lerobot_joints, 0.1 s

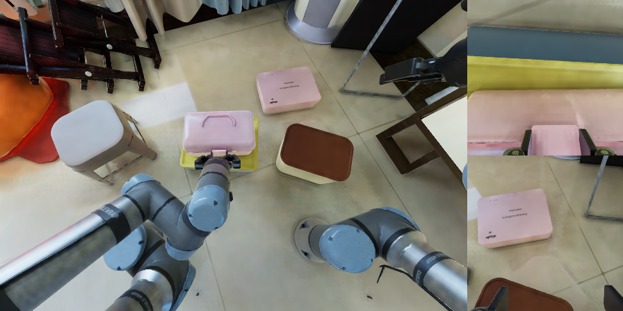R joints -72 -53 -111 -77 81 15, 374 -363 434, 49 -1 -87, 1 -100 1, 88. L joints -126 -69 -151 -18 112 148, 279 60 168, 62 2 -78, -4 100 0, 48. Camera 79 7 766, 31 1 -95, 1 -100 0
{"right_j1.pos": -71.8, "right_j2.pos": -53.5, "right_j3.pos": -111.5, "right_j4.pos": -77.5, "right_j5.pos": 80.9, "right_j6.pos": 15.0, "right_grip.pos": 100, "left_j1.pos": -126.1, "left_j2.pos": -69.3, "left_j3.pos": -150.6, "left_j4.pos": -17.6, "left_j5.pos": 112.5, "left_j6.pos": 148.3, "left_grip.pos": 55}

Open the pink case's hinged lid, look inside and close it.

{"right_j1.pos": -71.8, "right_j2.pos": -53.5, "right_j3.pos": -111.5, "right_j4.pos": -77.5, "right_j5.pos": 80.9, "right_j6.pos": 15.0, "right_grip.pos": 100, "left_j1.pos": -126.2, "left_j2.pos": -69.3, "left_j3.pos": -150.6, "left_j4.pos": -17.8, "left_j5.pos": 112.5, "left_j6.pos": 148.2, "left_grip.pos": 15}
